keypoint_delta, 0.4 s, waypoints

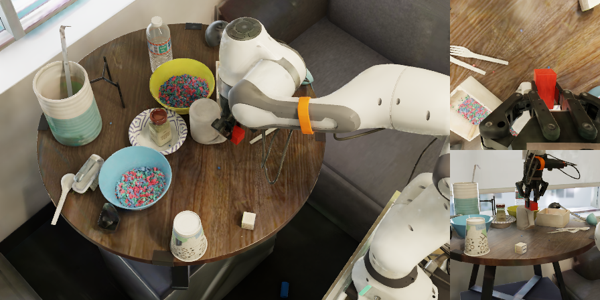R 26 1150 798, -5 100 1, -64 -2 -77, 30. Camera 1284, 1 84 54, 100 -1 0

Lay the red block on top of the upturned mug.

R428484585494499475532501521
